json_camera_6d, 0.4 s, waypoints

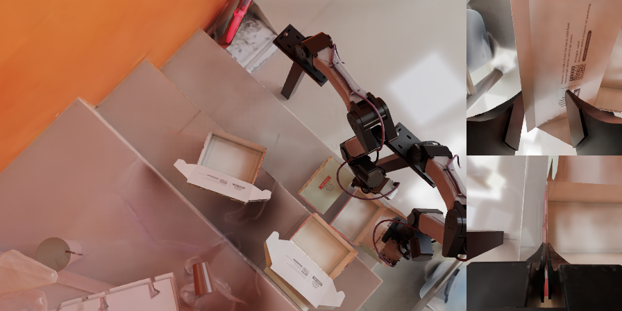R 475 124 1638, 53 62 58, -63 74 -22, 1. L 565 272 1573, -7 47 88, -77 -59 25, 52. Camera 1543, 0 -13 -99
{"right": {"position": [0.475, 0.124, 1.638], "rotation": [0.570, 0.245, -0.784, -0.630, 0.744, -0.225], "gripper": 0.001}, "left": {"position": [0.565, 0.272, 1.573], "rotation": [-0.631, 0.663, -0.402, -0.772, -0.585, 0.247], "gripper": 0.052}}

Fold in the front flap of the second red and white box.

{"right": {"position": [0.475, 0.124, 1.638], "rotation": [0.570, 0.244, -0.784, -0.628, 0.745, -0.224], "gripper": 0.001}, "left": {"position": [0.562, 0.274, 1.594], "rotation": [-0.639, 0.649, -0.413, -0.766, -0.583, 0.270], "gripper": 0.052}}
